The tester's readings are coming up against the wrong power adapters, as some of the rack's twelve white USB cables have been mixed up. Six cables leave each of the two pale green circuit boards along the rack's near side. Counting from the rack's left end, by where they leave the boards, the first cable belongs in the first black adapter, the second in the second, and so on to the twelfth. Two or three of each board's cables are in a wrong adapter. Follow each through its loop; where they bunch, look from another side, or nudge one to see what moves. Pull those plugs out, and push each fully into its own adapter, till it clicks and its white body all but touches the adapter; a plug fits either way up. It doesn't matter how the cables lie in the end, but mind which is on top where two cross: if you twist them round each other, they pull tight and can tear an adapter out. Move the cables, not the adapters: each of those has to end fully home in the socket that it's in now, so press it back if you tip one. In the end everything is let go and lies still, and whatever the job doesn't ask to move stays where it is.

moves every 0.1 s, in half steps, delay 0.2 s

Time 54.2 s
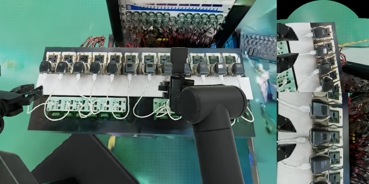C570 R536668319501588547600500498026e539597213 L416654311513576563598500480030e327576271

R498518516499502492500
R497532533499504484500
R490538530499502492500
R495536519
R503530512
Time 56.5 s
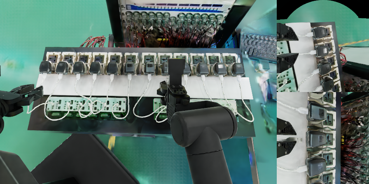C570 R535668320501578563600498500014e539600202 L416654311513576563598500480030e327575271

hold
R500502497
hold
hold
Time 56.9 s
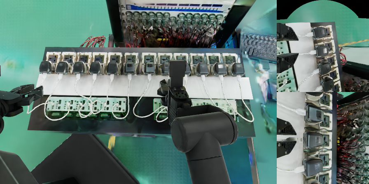C570 R534667321499575566600500501014e539600200 L416654311513576563598500480030e327575271

R498502499
R497504500
R499502504
R500500507
R500500510
R500498513
R500498507
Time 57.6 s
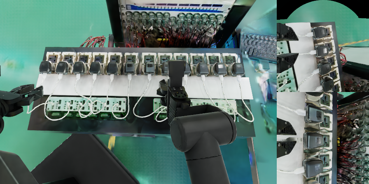C570 R534668322499575566600500501014e539601200 L416654311513576563598500480030e327575271

R499498504
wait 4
R500500507
R499500512
R500500513
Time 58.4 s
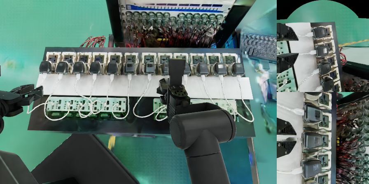C570 R534668323500576566600500501014e539601202 L416654311513576563598500480030e327575271

R500502513
R499502514
R499502514
R500502507
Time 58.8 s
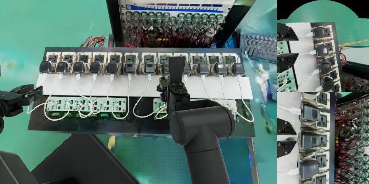C570 R534668325500575566600500501014e539601204 L416654311513576563598500480030e327575271

R500500500
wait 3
R500500500500500500517
R500500500500500500517
R500500500500500500515
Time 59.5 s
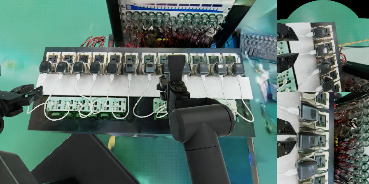C570 R534668326499576565600500501014e538601205 L416654311513576563598500480030e327575271

R500502500500500500506
hold
hold
hold
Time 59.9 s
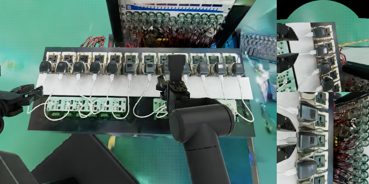C570 R534668327499575566600500501029e539601204 L416654311513576563598500480030e327575271

hold
R501502498
R501500498
R501472486
R503444472
R517440458
R526452447501502498500
R527466435498504499500
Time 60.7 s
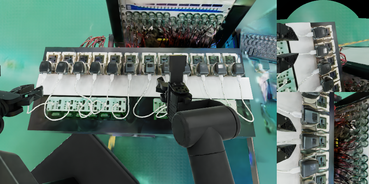C570 R534663322499576565600500502029e540599201 L416654311513576563598500480030e327575271

R516478462
R516480459
R516476447500502500500
R525472438e500482440
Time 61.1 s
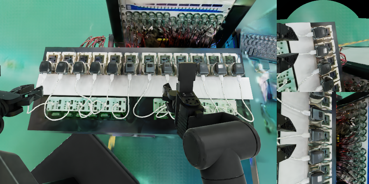C570 R537657312500576565600500500029e543594191 L416654311513576563598500480030e327575271

R516480459e498490460
R513486467500502500500
R510486467
R513484470500502500500
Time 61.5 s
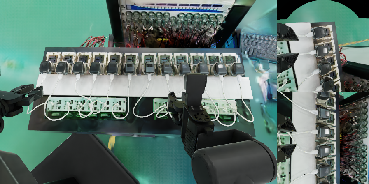C570 R541653302501576565600500499029e543591182 L416654311513576563598500480030e327575271

R508486476
R506488482
R505490484501502498500
R505492486
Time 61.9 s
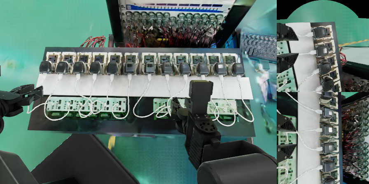C570 R543650297501577564600500498029e543588176 L416654311513576563598500480030e327575271

R505492486
R504492488
R504492488
R502494491
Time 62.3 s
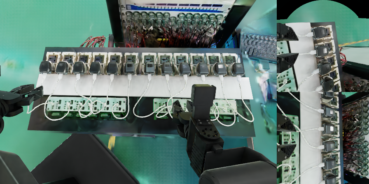C570 R544649294502577564600500497029e543586173 L416654311513576563598500480030e327575271

R502496497
R499496502
hold
hold
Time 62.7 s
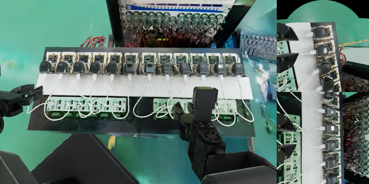C570 R544649292502577564600500497029e543585172 L416654311513576563598500480030e327575271

hold
hold
hold
hold
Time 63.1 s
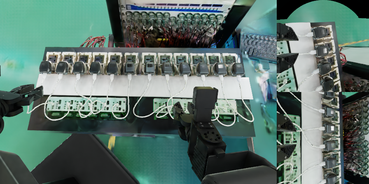C570 R544649293502576564600500497029e543585172 L416654311513576563598500480030e327575271

hold
hold
hold
hold
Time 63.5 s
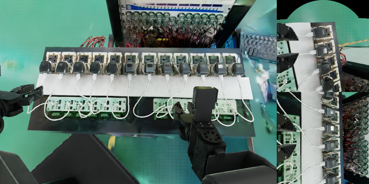C570 R544648293502576564600500497029e543585172 L416654311513576563598500480030e327575271

hold
hold
hold
hold
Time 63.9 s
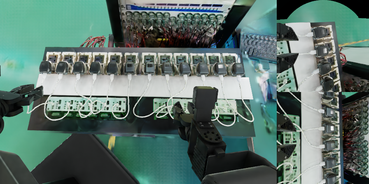C570 R544648293502576564600500497029e543585172 L416654311513576563598500480030e327575271

done
